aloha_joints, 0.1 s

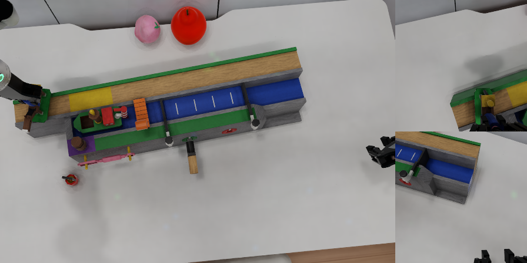R joints 6 53 -108 -120 70 61 14, 291 -315 171, 32 14 -94, 41 -91 0, 28. L joints -63 -82 98 27 123 87 195, 462 340 180, 7 0 -100, -21 -98 -2, 17. Camera 165 48 932, 25 -3 -97, -12 -99 0
[-1.104, -1.425, 1.715, 0.479, 2.154, 1.515, 3.402, 0.27, 0.113, 0.931, -1.885, -2.086, 1.214, 1.069, 0.251, 0.45]

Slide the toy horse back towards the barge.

[-1.090, -1.429, 1.687, 0.506, 2.188, 1.529, 2.956, 0.00, 0.113, 0.931, -1.885, -2.086, 1.214, 1.069, 0.251, 0.44]
